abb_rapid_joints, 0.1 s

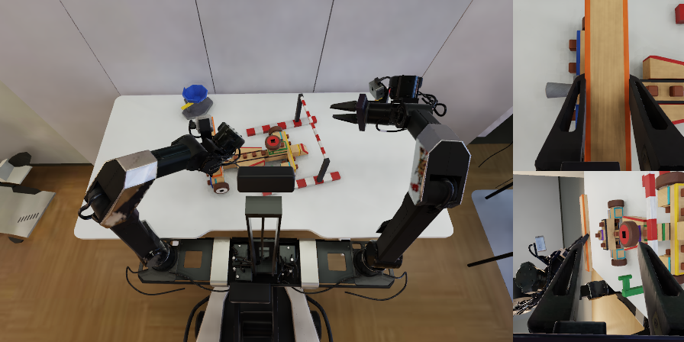R joints -3 103 -77 23 63 37, 366 -204 224, 35 87 -35, -1 -37 -93, 43. L joints -48 96 -67 33 37 -51, 292 164 139, 68 14 -71, 22 -98 1, 31. Camera -173 1 859, 47 3 -88, 3 -100 -2
T_ROB_R: MoveAbsJ [-3.4,103.1,-77.0,22.6,63.5,37.1], vmax, fine, tool0;
T_ROB_R: g_MoveTo 43.1;
T_ROB_L: MoveAbsJ [-47.6,96.4,-67.4,33.3,37.3,-50.8], vmax, fine, tool0;
T_ROB_L: g_MoveTo 31.2;

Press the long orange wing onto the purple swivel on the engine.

T_ROB_R: g_MoveTo 43.0;
T_ROB_L: MoveAbsJ [-48.6,96.9,-63.7,30.2,38.3,-52.0], vmax, fine, tool0;
T_ROB_L: g_MoveTo 0.0;
